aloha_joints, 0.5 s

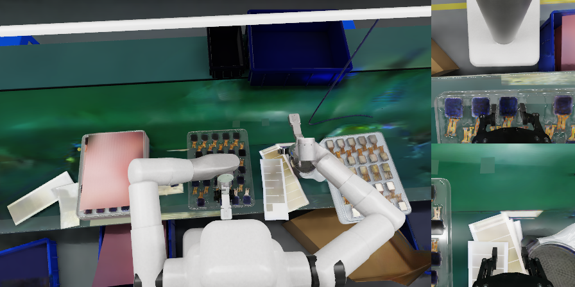R joints 60 60 -70 -99 130 46 -60, 472 -287 102, 34 1 -94, 1 -100 -1, 43. L joints -96 6 126 -88 -14 -19 -58, 286 1 25, -26 -1 -96, -1 100 0, 42. Camera 48 57 1271, 38 -2 -93, -5 -100 0
[-1.672, 0.113, 2.200, -1.534, -0.244, -0.327, -1.012, 0.60, 1.046, 1.039, -1.224, -1.734, 2.268, 0.799, -1.040, 0.61]

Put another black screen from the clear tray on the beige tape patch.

[-1.639, 0.118, 2.186, -1.521, -0.215, -0.322, -1.022, 0.60, 1.046, 1.039, -1.224, -1.734, 2.268, 0.799, -1.040, 0.60]
